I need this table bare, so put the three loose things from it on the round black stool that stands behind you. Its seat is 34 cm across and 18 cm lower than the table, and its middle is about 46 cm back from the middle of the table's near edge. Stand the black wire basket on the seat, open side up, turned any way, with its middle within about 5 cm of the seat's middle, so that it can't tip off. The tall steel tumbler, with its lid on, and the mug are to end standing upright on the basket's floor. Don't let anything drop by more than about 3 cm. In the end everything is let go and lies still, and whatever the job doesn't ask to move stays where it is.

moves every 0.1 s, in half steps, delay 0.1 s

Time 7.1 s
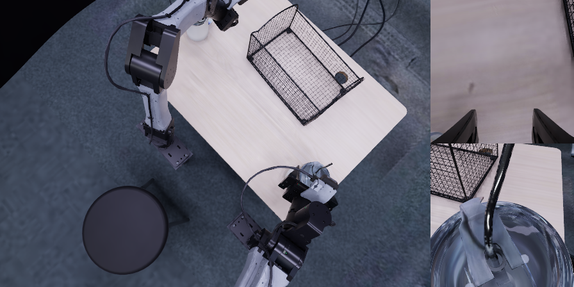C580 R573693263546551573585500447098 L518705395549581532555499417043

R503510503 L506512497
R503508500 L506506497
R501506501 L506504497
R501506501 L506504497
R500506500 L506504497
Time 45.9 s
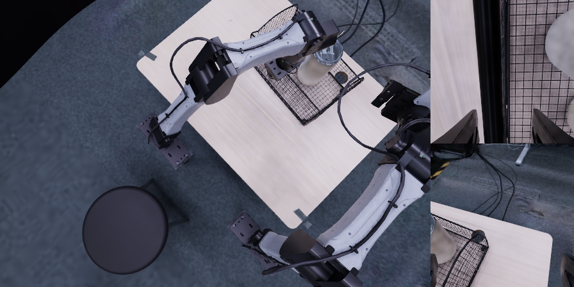C580 R616648309539555574588501453097 L551702346490599510580502560017

L503498500500500497484
hold
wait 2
L499480499
L499460499502502496498
L503440500505502490498
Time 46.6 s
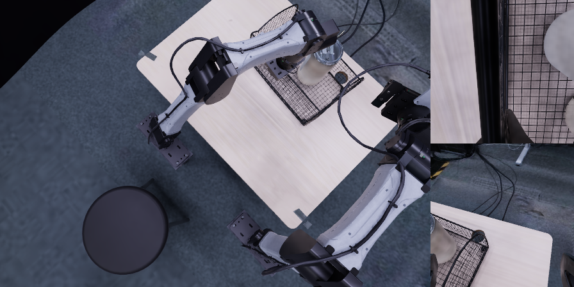C580 R616648309539555574588501453097 L551702346490599511579501561003

L507426502508502488498
L511410506509502483498
L519398509512500478498
L528412516516500472498
L536428519517498471498
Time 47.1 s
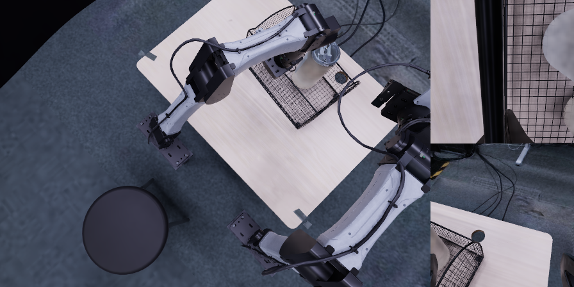C580 R616648309539555574588501453097 L547695344485599507580508559003

L530438516515498475498
L526438514514496477498
L526438514514496477498
L526442514514496477498
L522448512514496479498
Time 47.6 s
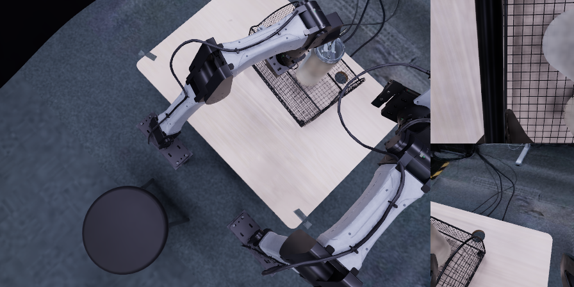C580 R616648309539555574588501453097 L549692345490599509581503559003

L512458508511496485498
L505464506508498488498
L501468504508498490498
L501470501506500492498
L501476501505500493498
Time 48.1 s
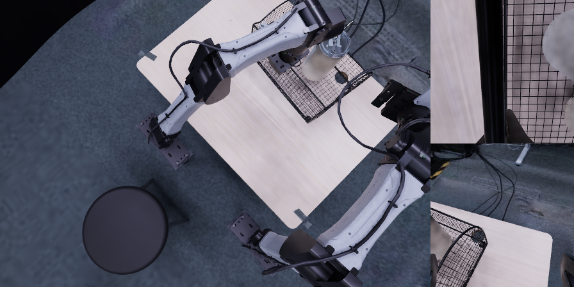C580 R616648309539555574588501453097 L551689346494599512580497560003

L501486501
L501496501
hold
L500506500
L500504500
L496504496500504503498
L489502491497508506498
L475498482497514508498
L465494473495522510498
